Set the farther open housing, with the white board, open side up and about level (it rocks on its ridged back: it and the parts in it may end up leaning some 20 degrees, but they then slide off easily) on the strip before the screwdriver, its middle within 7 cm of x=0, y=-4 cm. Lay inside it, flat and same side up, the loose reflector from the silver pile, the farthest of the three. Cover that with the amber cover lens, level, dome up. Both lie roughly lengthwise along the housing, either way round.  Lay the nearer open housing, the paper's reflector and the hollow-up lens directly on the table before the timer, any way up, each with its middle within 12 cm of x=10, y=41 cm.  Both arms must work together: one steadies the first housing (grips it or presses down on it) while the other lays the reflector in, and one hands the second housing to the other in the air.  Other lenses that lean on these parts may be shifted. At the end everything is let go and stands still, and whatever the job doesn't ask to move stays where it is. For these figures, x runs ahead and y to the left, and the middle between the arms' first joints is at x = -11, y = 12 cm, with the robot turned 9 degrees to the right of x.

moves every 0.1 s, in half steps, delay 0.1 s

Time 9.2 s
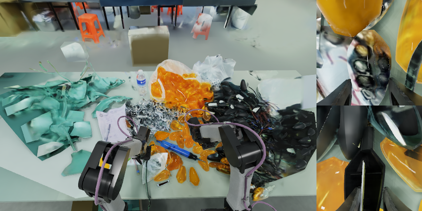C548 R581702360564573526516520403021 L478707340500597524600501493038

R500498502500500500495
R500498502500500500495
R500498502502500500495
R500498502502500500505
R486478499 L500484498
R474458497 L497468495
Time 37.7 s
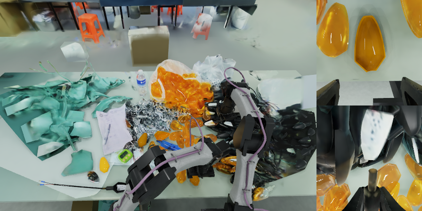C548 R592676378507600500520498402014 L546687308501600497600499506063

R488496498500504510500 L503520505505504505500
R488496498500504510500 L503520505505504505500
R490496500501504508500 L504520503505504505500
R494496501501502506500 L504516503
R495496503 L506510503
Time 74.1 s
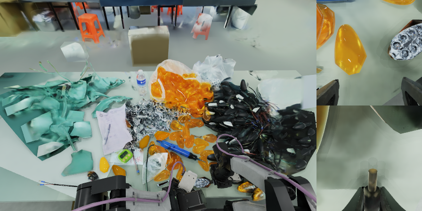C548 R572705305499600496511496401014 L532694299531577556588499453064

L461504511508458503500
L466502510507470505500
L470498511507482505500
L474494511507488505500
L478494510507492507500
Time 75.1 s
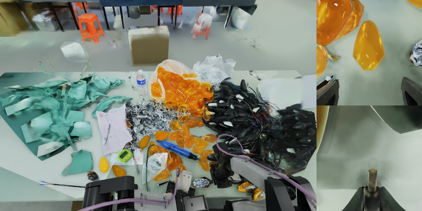C548 R572705305499600496511496401014 L527695300518575563596501472064

hold
L502496500
L504496501
L504496501
hold
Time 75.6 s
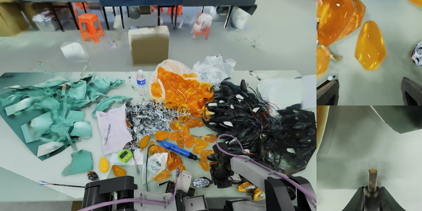C548 R572705305499600496511496401014 L526695300518575563596502472064

hold
hold
hold
L509522518
L514544537500502498500
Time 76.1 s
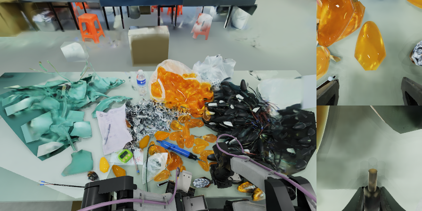C548 R572705305499600496511496401014 L527694300518575563596502471064

L514550537
L508562534498504502500
L511558528496506501500
L511554526496506499500
L508550522496506499500
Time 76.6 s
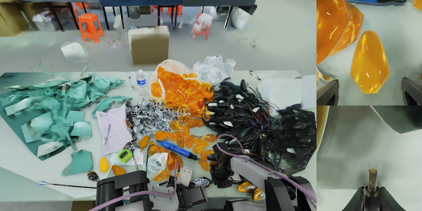C548 R572705305499600496511496401014 L529701308518574565596501471064

L506540511496504499500
L503534507494504501500
L500528500494502501500
L496524497494502501500
L496522497
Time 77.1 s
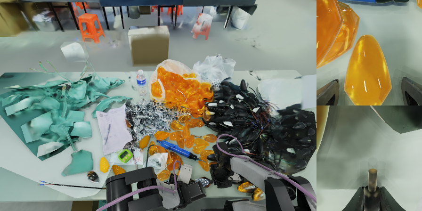C548 R572705305499600496511496401014 L531704311520574564595501470064

L494524497
L492524497495500503495
L491520494495500503495
L492514497497500504494
L494508497498500502494
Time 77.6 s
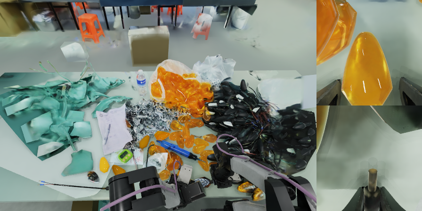C548 R572705305499600496511496401014 L531706311520575563595500470059

L492508497498500502494
L492508497497500504494
L492508497497500504494
L493508495497500504494
L495508495497500504495
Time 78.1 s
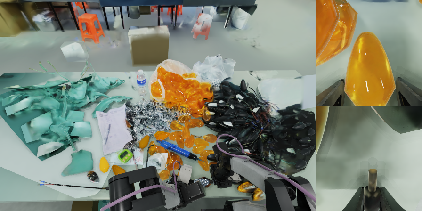C548 R572705305499600496511496401014 L531706311520574564595500470052

L495508495497500504507
L494486497
L494466497
L501430496
L509398497
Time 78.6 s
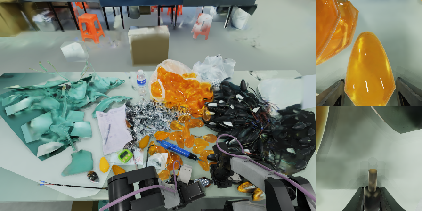C548 R572705305499600496511496401014 L530706310519576562595502469052

L518406503503500494500
L517430505506498491500
L506464503505498495500
L505472505505498495500
L513470508508498491500
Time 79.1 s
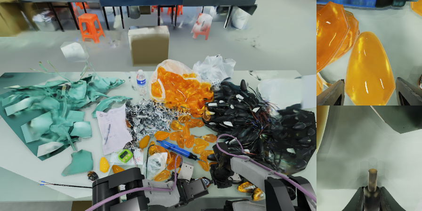C548 R572705305499600496511496401014 L530698309517578560595504468052

L517466509508498489500
L517468509508498489500
L515470509508498491500
L510478510507498493500
L507488507505498497500
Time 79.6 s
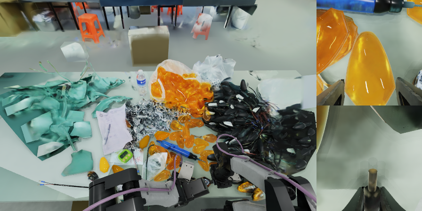C548 R572705305499600496511496401014 L531695310519577561595501469052

L503494505
L504496503
hold
hold
hold
